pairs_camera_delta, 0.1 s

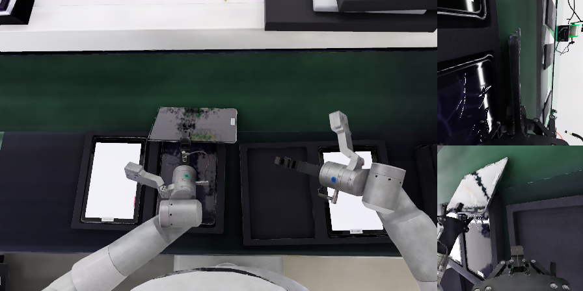R 158 40 761, -61 -17 77, 74 21 64, 0. L -88 -22 830, -3 -67 74, -1 -74 -67, 9. Camera 855, -3 -31 -95

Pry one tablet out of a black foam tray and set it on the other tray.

R: position x=+0 y=+0 z=+0 grip=+36 | L: position x=-2 y=+3 z=+4 rotation rx=-0.7 ry=-0.2 rz=-0.5 grip=+40
